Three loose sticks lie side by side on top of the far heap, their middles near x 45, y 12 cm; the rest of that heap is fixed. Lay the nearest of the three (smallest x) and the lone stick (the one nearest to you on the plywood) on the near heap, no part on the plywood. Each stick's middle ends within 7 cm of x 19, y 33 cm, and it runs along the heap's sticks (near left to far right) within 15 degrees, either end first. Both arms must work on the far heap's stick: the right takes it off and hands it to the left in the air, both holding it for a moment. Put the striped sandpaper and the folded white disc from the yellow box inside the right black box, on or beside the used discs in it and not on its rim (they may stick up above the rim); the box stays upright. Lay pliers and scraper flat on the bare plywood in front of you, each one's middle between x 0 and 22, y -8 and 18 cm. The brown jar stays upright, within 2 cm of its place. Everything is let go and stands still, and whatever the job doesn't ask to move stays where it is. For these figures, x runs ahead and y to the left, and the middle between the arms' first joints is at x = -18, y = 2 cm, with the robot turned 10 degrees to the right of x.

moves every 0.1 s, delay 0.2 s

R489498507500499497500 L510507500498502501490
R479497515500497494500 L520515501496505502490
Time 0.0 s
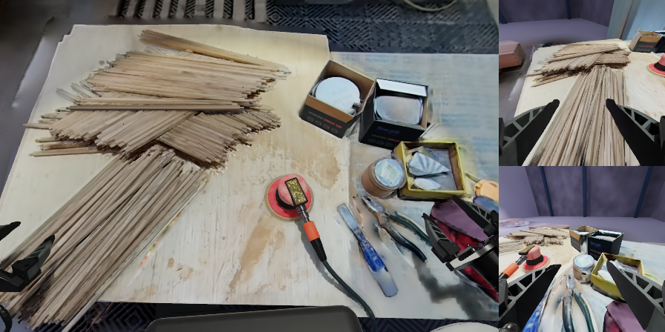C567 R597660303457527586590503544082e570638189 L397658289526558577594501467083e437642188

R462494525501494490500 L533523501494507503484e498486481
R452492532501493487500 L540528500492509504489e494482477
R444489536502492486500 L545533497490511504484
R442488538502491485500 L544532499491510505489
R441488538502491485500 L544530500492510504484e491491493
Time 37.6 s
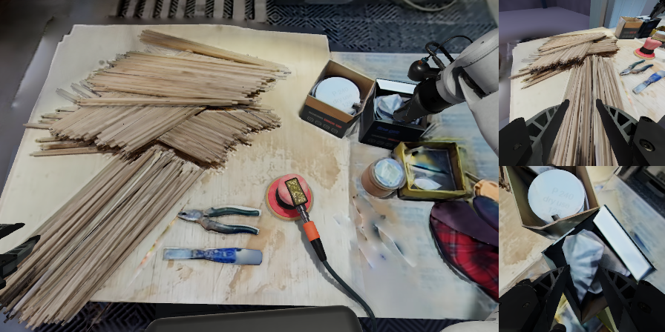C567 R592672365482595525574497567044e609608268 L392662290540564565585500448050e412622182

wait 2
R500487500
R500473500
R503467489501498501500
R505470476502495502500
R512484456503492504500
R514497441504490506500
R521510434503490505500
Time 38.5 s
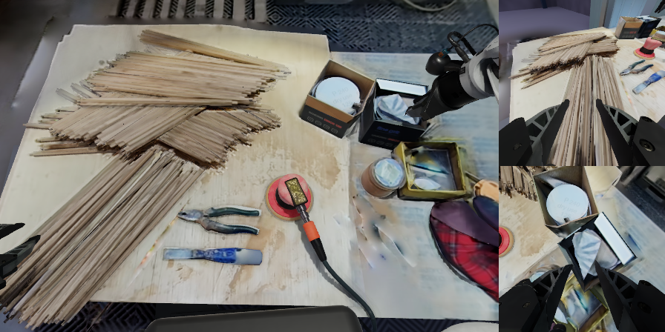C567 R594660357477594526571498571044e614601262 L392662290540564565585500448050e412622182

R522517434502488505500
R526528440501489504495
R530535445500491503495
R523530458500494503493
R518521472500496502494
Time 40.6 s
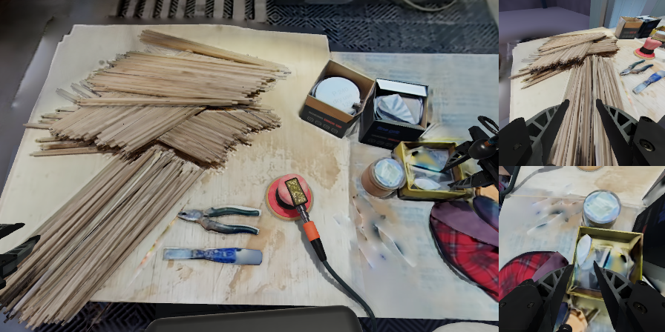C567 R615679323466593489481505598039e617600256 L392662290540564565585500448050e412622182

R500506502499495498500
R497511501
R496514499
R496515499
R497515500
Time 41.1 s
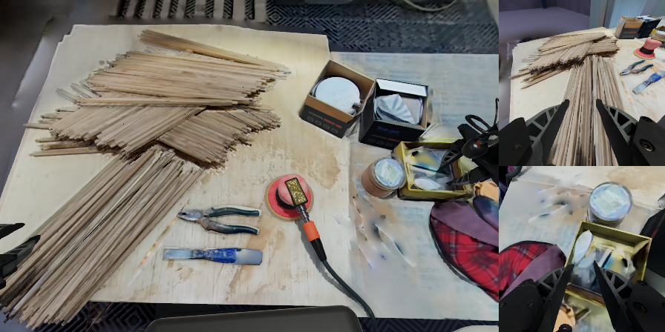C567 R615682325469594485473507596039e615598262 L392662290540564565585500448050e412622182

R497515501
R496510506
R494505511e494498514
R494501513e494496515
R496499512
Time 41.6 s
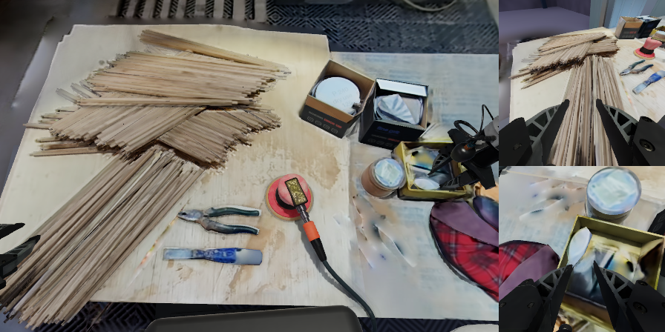C567 R612688327469594484473507596039e613600265 L392662290540564565585500448050e412622182

R497499508
R498500503
hold
hold
hold
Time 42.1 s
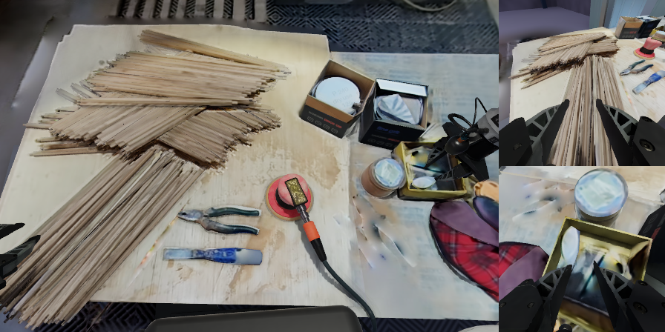C567 R611688330469594484473508596039e612600268 L392662290540564565585500448050e412622182

R499500498500502502500
R500500495500505504500
R501501490499506504500
R499501490499506504500
R495500493499505504500
R493500495499505503500
R492500497500503502500
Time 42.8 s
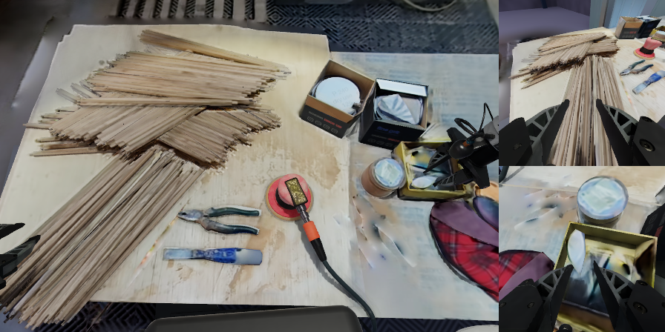C567 R610688326461591486481507598039e613599266 L392662290540564565585500448050e412622182

R493500498e503492497
R496500500e502493500
hold
R500500500500500500461
R500500500500500500461
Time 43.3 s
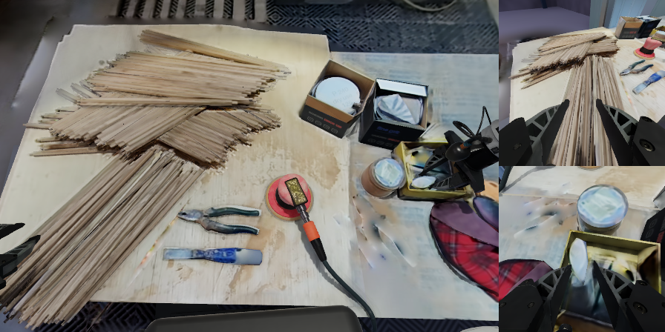C567 R608688325459590487484507598039e614598264 L392662290540564565585500448050e412622182

R500500500500500500476
R500500500500500500490
R500500500500500500490
R500500500500500500490
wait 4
R500488500
R500476500
R500464502
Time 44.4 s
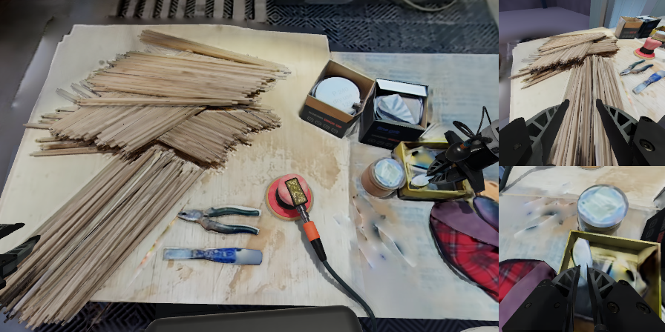C567 R608687325459590486483508598011e615597263 L392662290540564565585500448050e412622182

R499457503
R499460506501508500490
R499467507501515500490
R499472506501521500490
R498474508501525500490
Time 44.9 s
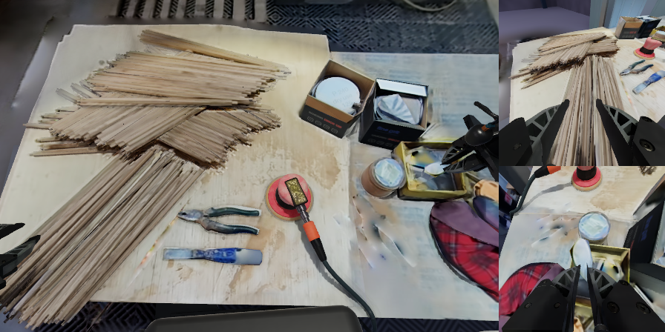C567 R608669326458590491495508600011e618591257 L392662290540564565585500448050e412622182

R498478510501525500490
R497481513501525500490
R497487517501525500490
R497491520501525500490
R496496522500526500490
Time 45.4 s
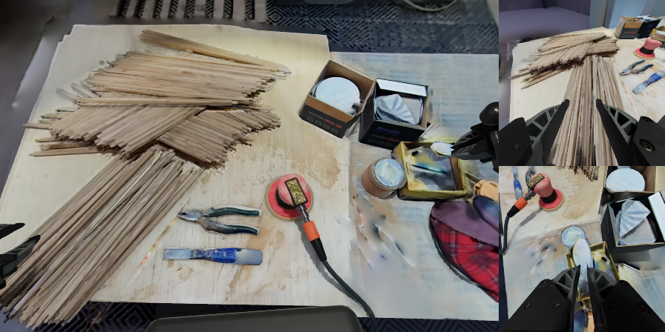C567 R607659333459590512543507590011e621587248 L392662290540564565585500448050e412622182

R496499524500526500490
R495501525500525500490
R495501525500525500490
R494501525500525500490
R494502524500525500490
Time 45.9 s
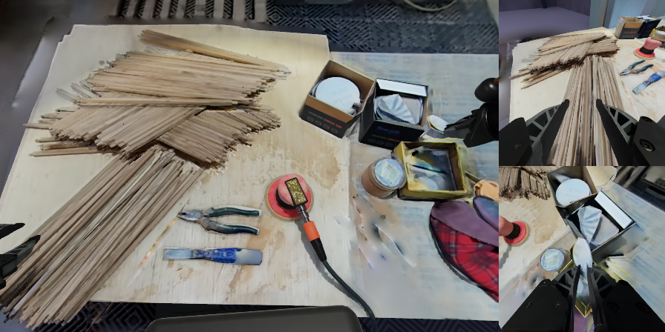C567 R605658346470590531582507557011e621587247 L392662290540564565585500448050e412622182

R494502524500524500490
R494502524499524500490
R494502523500523500490
R494502522500521500490
R496502516500516500490
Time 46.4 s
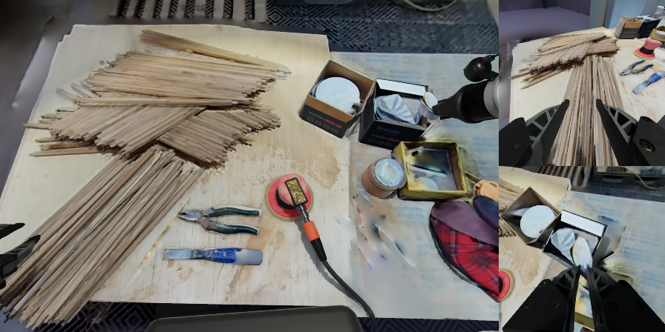C567 R603659359488590541599507513011e620589253 L392662290540564565585500448050e412622182

R497500513500511500490
R499500506500505500490
R498499503
hold
hold
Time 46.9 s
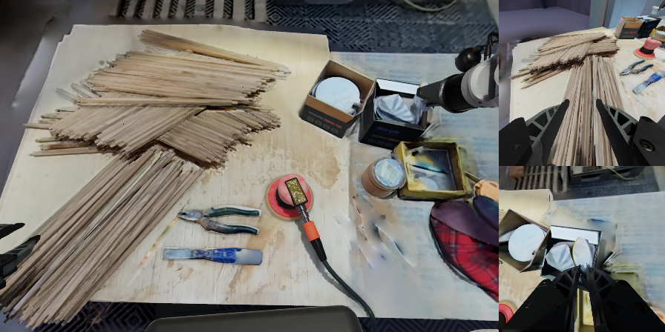C567 R602659364495590542600507496011e618592258 L392662290540564565585500448050e412622182

hold
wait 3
R499508499500502500490
R497516497500504500490
R497519495
R498518496
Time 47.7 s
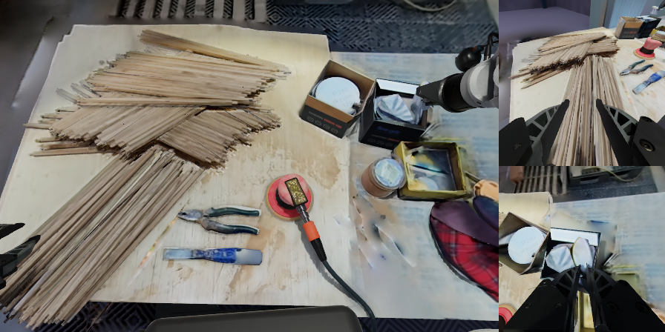C567 R602661364497590544599507492010e618592258 L392662290540564565585500448050e412622182

R499516499
R499517499
R499511499499500500514
R499505498499500500510
R499501499499500500507
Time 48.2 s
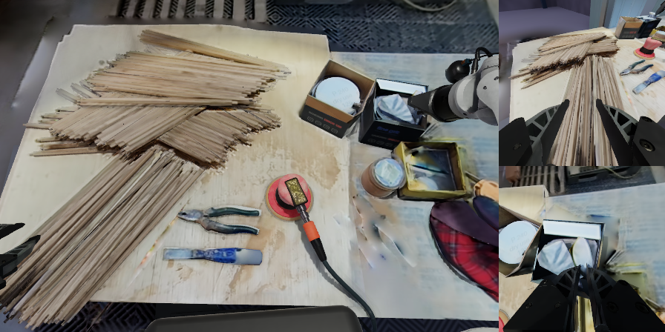C567 R602668363497590543599507492012e618593258 L392662290540564565585500448050e412622182

R499501499
R498501500
R498501500
hold
hold
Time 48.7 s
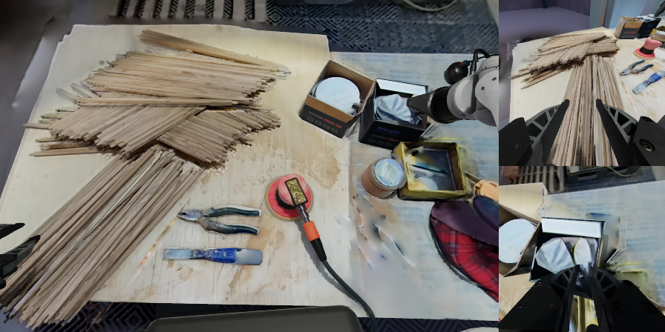C567 R601669363497590543599507492017e618593258 L392662290540564565585500448050e412622182

hold
R500489500
R500478500
R500468498502498500500
R500465493503497500500
R500468483506489499516
R499473475510481497516
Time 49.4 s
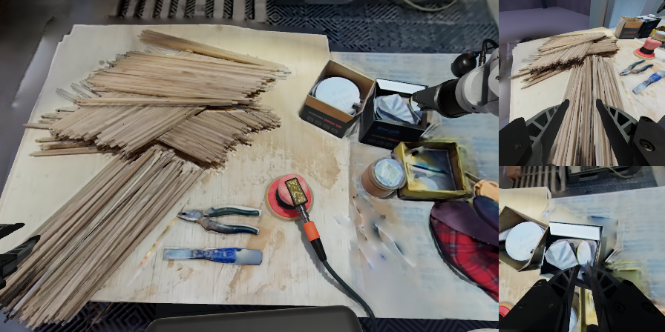C567 R601658361496590543600507494017e619590253 L392662290540564565585500448050e412622182

R500479468509481497523
R497484467508481497516
R498489475506486497522
R499493481504490498517
R498497490502495499510
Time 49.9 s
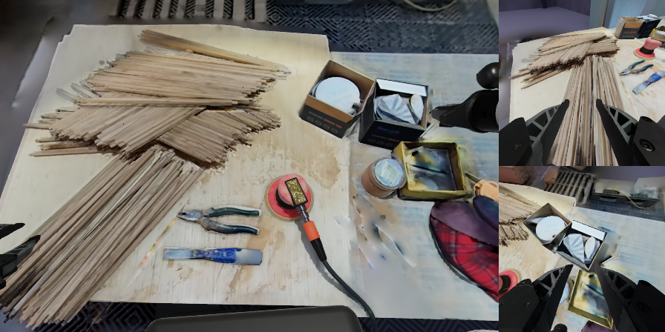C567 R601647348484583554596501527049e623583236 L392662290540564565585500448050e412622182

R501500496
hold
hold
hold
hold
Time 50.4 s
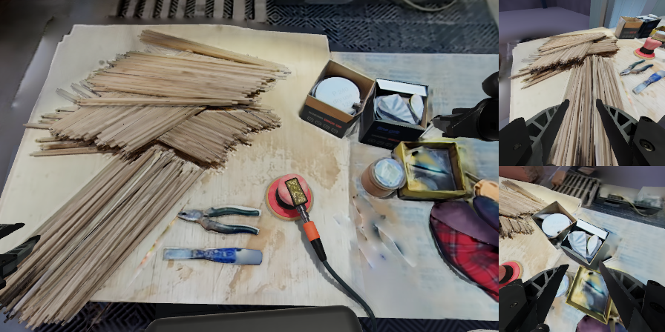C567 R601646346482582555595500531057e623581231 L392662290540564565585500448050e412622182

hold
hold
hold
hold
hold
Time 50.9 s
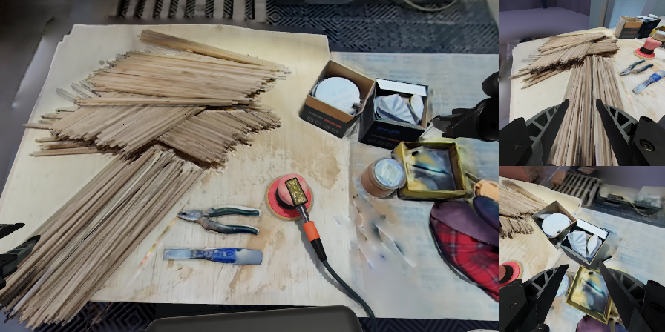C567 R601646346482582554595500531057e623581231 L392662290540564565585500448050e412622182

hold
hold
hold
hold
